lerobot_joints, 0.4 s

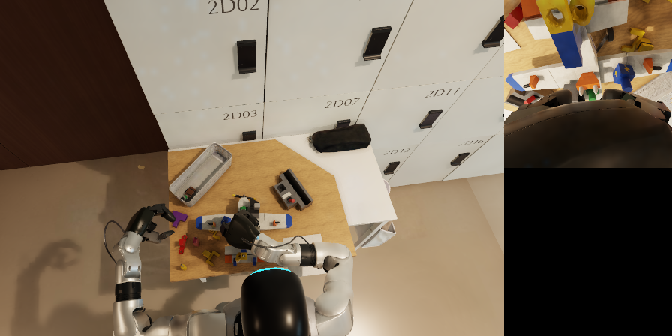R joints -50 -27 70 -22 -80 17 37, 278 50 154, 45 -8 -89, 22 98 2, 34, tips -30 62 131, -29 103 126, -56 43 54. L joints -1 72 5 3 -25 12 -30, 283 254 195, 0 -77 -64, 100 0 0, 24, tips 7 68 130, 3 97 131, 43 42 58. Camera -32 39 1115, 47 -3 -88, -7 -100 0
{"right_j1.pos": -50.5, "right_j2.pos": -27.2, "right_j3.pos": 70.4, "right_j4.pos": -22.1, "right_j5.pos": -79.8, "right_j6.pos": 17.4, "right_j7.pos": 36.6, "right_grip.pos": 36, "right_thumb_x.pos": -30.0, "right_thumb_y.pos": 62.3, "right_thumb_z.pos": 130.8, "right_index_x.pos": -29.4, "right_index_y.pos": 102.7, "right_index_z.pos": 126.3, "right_middle_x.pos": -56.1, "right_middle_y.pos": 42.6, "right_middle_z.pos": 53.6, "left_j1.pos": -1.4, "left_j2.pos": 72.3, "left_j3.pos": 5.3, "left_j4.pos": 2.6, "left_j5.pos": -24.9, "left_j6.pos": 11.5, "left_j7.pos": -29.8, "left_grip.pos": 25, "left_thumb_x.pos": 6.8, "left_thumb_y.pos": 68.1, "left_thumb_z.pos": 129.6, "left_index_x.pos": 3.2, "left_index_y.pos": 97.2, "left_index_z.pos": 131.5, "left_middle_x.pos": 43.2, "left_middle_y.pos": 41.5, "left_middle_z.pos": 58.3}

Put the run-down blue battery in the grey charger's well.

{"right_j1.pos": -52.7, "right_j2.pos": -24.0, "right_j3.pos": 72.4, "right_j4.pos": -19.4, "right_j5.pos": -81.7, "right_j6.pos": 15.5, "right_j7.pos": 36.4, "right_grip.pos": 42, "right_thumb_x.pos": -30.0, "right_thumb_y.pos": 62.3, "right_thumb_z.pos": 130.8, "right_index_x.pos": -29.3, "right_index_y.pos": 102.6, "right_index_z.pos": 126.2, "right_middle_x.pos": -56.1, "right_middle_y.pos": 42.6, "right_middle_z.pos": 53.6, "left_j1.pos": -1.4, "left_j2.pos": 72.3, "left_j3.pos": 5.3, "left_j4.pos": 2.6, "left_j5.pos": -24.9, "left_j6.pos": 11.5, "left_j7.pos": -29.8, "left_grip.pos": 32, "left_thumb_x.pos": 6.6, "left_thumb_y.pos": 68.9, "left_thumb_z.pos": 129.4, "left_index_x.pos": 3.1, "left_index_y.pos": 96.5, "left_index_z.pos": 131.2, "left_middle_x.pos": 43.2, "left_middle_y.pos": 41.5, "left_middle_z.pos": 58.2}
